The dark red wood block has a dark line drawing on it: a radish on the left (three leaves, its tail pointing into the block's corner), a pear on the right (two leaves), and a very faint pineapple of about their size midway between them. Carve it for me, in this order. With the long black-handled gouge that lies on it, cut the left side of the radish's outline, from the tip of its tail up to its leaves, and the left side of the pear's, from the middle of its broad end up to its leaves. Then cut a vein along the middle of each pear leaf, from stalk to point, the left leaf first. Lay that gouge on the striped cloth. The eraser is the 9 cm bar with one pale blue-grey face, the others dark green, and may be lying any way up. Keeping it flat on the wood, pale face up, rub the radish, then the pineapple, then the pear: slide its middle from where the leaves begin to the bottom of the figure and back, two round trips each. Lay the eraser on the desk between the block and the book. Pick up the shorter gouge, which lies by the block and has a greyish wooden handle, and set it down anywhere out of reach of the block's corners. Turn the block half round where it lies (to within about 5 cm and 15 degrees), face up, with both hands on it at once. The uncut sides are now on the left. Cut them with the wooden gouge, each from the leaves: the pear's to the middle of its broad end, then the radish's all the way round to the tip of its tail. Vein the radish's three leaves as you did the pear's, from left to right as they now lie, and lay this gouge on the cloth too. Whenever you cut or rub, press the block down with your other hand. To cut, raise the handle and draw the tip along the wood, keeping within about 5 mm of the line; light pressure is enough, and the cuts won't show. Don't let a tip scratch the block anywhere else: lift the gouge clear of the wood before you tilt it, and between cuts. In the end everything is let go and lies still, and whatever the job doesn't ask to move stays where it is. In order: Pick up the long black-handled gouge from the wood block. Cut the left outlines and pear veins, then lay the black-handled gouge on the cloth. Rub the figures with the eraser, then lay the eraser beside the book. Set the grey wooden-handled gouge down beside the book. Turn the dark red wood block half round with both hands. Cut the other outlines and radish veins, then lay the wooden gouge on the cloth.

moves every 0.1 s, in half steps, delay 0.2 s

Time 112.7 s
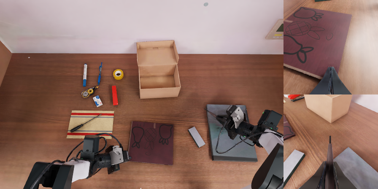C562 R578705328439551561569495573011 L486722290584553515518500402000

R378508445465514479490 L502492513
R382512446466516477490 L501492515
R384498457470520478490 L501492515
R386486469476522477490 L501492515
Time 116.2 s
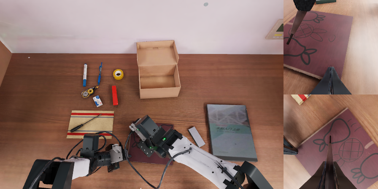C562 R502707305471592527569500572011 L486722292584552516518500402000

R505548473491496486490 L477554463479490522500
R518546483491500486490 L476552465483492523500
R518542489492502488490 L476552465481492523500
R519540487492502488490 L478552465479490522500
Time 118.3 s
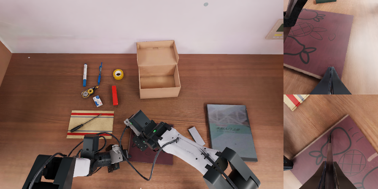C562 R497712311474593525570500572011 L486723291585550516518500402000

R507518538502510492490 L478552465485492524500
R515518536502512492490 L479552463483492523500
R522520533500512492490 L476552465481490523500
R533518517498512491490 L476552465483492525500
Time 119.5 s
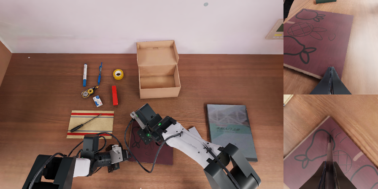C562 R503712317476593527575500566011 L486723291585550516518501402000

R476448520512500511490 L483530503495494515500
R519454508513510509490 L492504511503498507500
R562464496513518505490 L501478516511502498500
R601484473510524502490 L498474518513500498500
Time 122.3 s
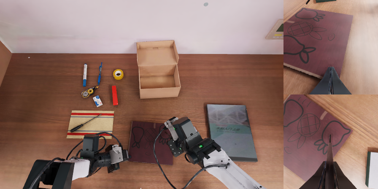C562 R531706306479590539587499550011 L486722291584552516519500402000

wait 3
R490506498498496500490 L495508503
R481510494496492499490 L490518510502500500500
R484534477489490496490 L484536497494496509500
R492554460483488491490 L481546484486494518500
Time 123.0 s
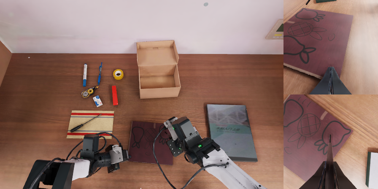C562 R531706306479590538586499550011 L486723291584552516518500402000

R503552462483492491490 L479546484488494520500
R514546468485498493490 L478544486490494520500
R520540469487500493490 L478544488488492520500
R521538467489500494490 L478544486486492520500
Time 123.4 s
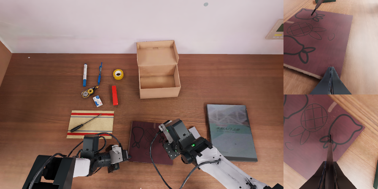C562 R528711303481593532584499555011 L486723291585550515518500402000

R512524478493498496490 L478544486488492520500
R507514485494498499490 L478544488490494520500
R497510493496498501490 L478544486488492520500
R486506499498496502490 L478544486486492520500
R484506509 L478544486488492520500
R485508515498498500490 L478544488490494520500
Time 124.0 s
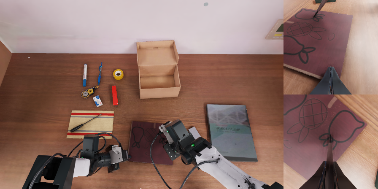C562 R529712302481593531584499555011 L486723291585550515518500402000

R497508524498502498490 L478544486488492520500
R504508529498506498490 L478544488486492520500
R508508532498508498490 L478544486488492520500
R508508530498508498490 L478544488490494520500
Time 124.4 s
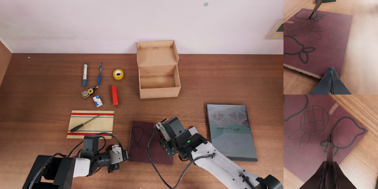C562 R526712305482594530583499555011 L486723291585550515518500402000

R511508529498508498490 L478544486488492520500
R511510527498508498490 L478544488486492520500
R513510527498508498490 L478544486488492520500
R513510527498508498490 L478544488490494520500
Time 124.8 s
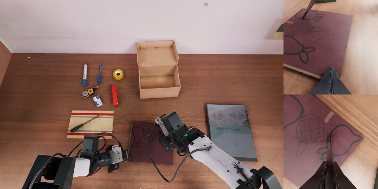C562 R526712309483594530585498553011 L486723291585550515518500402000

R517510526498508498490 L478544486488492520500
R522512525498510498490 L478544486486492520500
R526512521497510495490 L478544486488492520500
R531514518497510495490 L478544488490494520500
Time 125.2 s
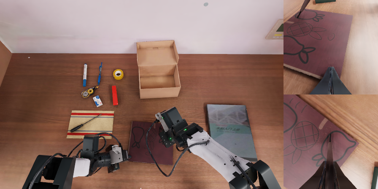C562 R526712314484594530586498551011 L486723291585550515518500402000

R539518499495510495490 L478544486488492520500
R546520483493510495490 L478544486486492520500
R547522477493510495490 L478544486488492520500
R549522471493510496490 L478544488490494520500
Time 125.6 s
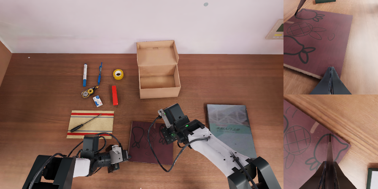C562 R529712317486594531589498546011 L486723291585550515518500402000

R549522469493510496490 L478544486488492520500
R547522468493510496490 L478544486486490520500
R547522470493510495490 L478544486488492520500
R547520470493510495490 L478544486490494520500
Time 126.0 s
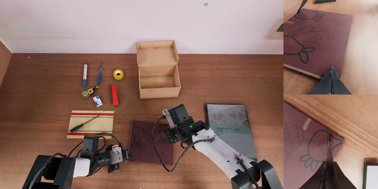C562 R533713317487594531590498543011 L486723291585550516518500402000

R548520475495510495490 L478544486488492520500
R547520477495512495490 L478544486484490519500
R542522474493510496490 L478544486486492520500
R536524470491508496490 L478544486490494520500
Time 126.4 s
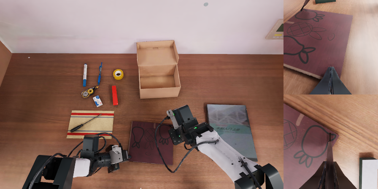C562 R536713316488594532592498540011 L486723291585550516518501402000

R518510481496502499490 L480542486490494520500
R499498494502498502490 L482538486490492520500
R495476507507500504490 L481540484490492520500
R490454520515502505490 L481542480488492520500
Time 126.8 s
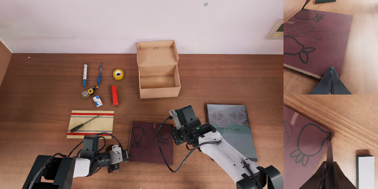C562 R538713316489594532593499538011 L486723291585550516518501402000

R480456488511492504490 L490524480489496512500
R469466449508482502490 L498506477489500504500
R470480435502480500490 L498506477489500504500
R480496437498484498490 L498508477491500504500
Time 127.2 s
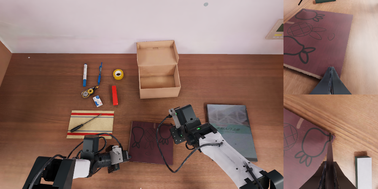C562 R536708315487593535592498540011 L486723291584551516518502402000

R494508448495492495490 L499508485493498505500
R501512455495496495490 L498506491493498503500
R508512471 L496498511498498500500
R512510482 L497490526503500496500
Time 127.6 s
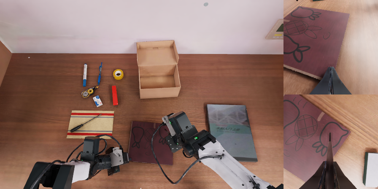C562 R531705308484593534588497548011 L486723288584553515518500402000

R512510490498498502490 L497490526
R509508494499496506490 L498492522505502497500
R507508493499496506490 L499494514
R506508491 L500494512
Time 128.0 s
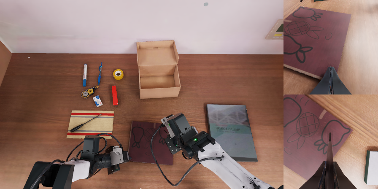C562 R530705307484593534587497548011 L486723290584553515518500402000

R506508489 L500494512
R506510489 L500494512
R506510489 L500494512
R506510489 L500494512
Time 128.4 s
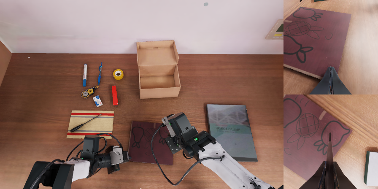C562 R530705307483592534587498549011 L486723290584553515517500402000

R509510487 L500494512
R507510487 L500494508
R506506491 L501496504
R504504493
R504504493
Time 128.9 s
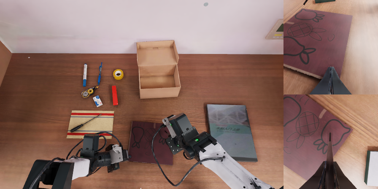C562 R531706307483593534587498549011 L486722291584552515517501401000

R504504493
R504504493
R504504493
R503504494
hold
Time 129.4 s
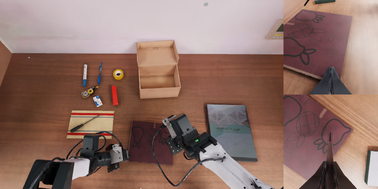C562 R531706306482592534587499549011 L486722291584551515517501401000

hold
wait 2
R487500504500498498490 L495522485495496505500
R472500507499494496490 L492544470488494510500
R476524489492492490490 L485554464483490515500
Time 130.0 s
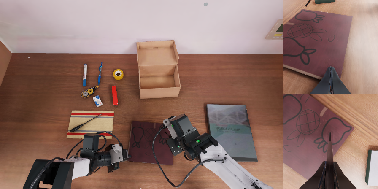C562 R531706306482592533587499550011 L486722291584551515517501401000

R479548473484490487490 L477556463480488520500
R494542476486496489490 L475554462481488523500
R509534483488500489490 L477554463483492525500
R515528485490502490490 L478552465481490523500
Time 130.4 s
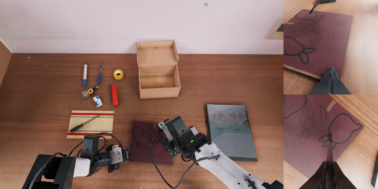C562 R528710303483595528584499554011 L486723291585550516517501402000

R516528483490502490490 L476552467479488522500
R509520485493502493490 L476554465481490523500
R504510491497500495490 L476552465483492523500
R498512479494496497490 L476554465481490525500
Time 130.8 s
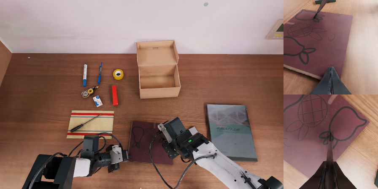C562 R529712302484595525584499555011 L486723291585550516517502402000

R494514468492494498490 L476554465479488524500
R491514464492492498490 L476554465481490525500
R489514463493490496490 L476554465485492526500
R489514465493490496490 L476552465483490525500
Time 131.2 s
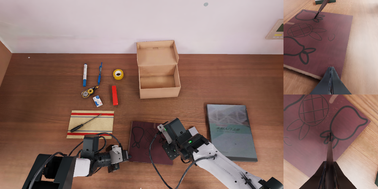C562 R529712301484595525583499556011 L486723291585550516517501402000

R489514465492490498490 L476554465479488524500
R490514467492492498490 L476552467483490525500
R490514469492492498490 L476552467485490526500
R492504488496496497490 L476554467483490525500
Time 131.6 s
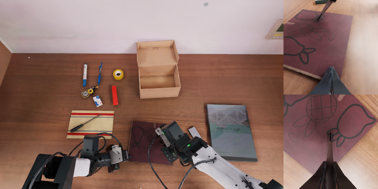C562 R527712298483595525581499559011 L486723291585550516518501402000

R495492507502502498490 L476552469481488525500
R490480518506502501490 L476552469483490525500
R482468527509502504490 L474554466485490526500
R490460541511508506490 L474554466483490525500
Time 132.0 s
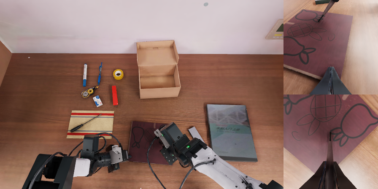C562 R526712297482595525580499560011 L486723291585550516518501402000

R502454553513514507490 L476554467481488525500
R526490532502518498490 L476552467483490525500
R545524509491518492490 L476552467485492526500
R538532493490512490490 L476552467483490525500
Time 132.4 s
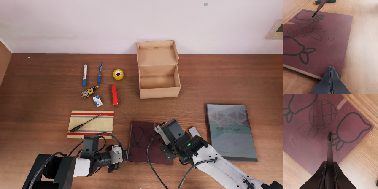C562 R526710301481594528582499558011 L486723291585550516518501402000

R530534483488508489490 L476554467481488525500
R520530481490504490490 L476554467483490525500
R518528483490504490490 L474554466485490526500
R511520486493502493490 L474552466483490525500
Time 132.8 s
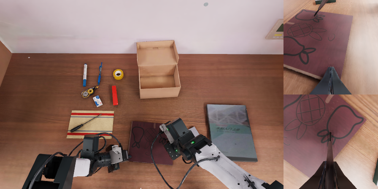C562 R530712301484595527584499554011 L486723291585550516518501402000

R502510488495500495490 L476552467481488525500
R501514476493496496490 L476552467483490525500
R499518465491494496490 L476552467485492526500
R500518459491492496490 L476552467483490525500
R500518457491492496490 L476554467481488525500
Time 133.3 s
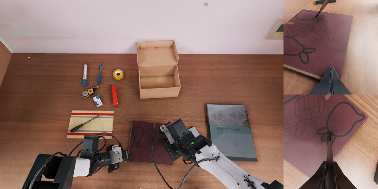C562 R531713301484595526584499554011 L486723291585550516518501402000

R501518455493492496490 L474554466483490525500
R499518455493490496490 L474554466485490526500
R498518459491492496490 L476554467483490525500
R499516463491492496490 L476552467481488525500
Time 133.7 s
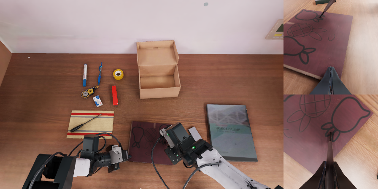C562 R530713297483595526582499557011 L486723291585550516518501402000

R499506485496498497490 L476552467483490525500
R497494504500502498490 L476552467485492526500
R491482515504502501490 L476552467483490525500
R483472523507502504490 L476554467481488525500
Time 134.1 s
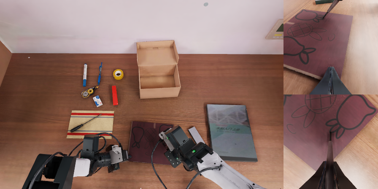C562 R530713295483595526581499558011 L486723291585550516518501402000

R488468540507506504490 L474554466483490525500
R495466556507512504490 L474554466485490526500
R510484551502516498490 L476552467483490525500
R523504539495518495490 L476552465481488525500
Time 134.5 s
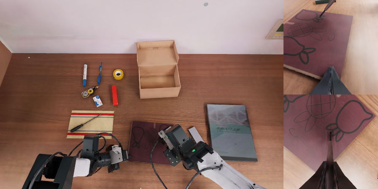C562 R529711298481594528582499558011 L486723291585550516518501402000

R524524511489512492490 L476552467483490525500
R523532488488508489490 L476552469485492526500
R518528481489504492490 L476552469483490525500
R519530477488504489490 L476554467481488525500
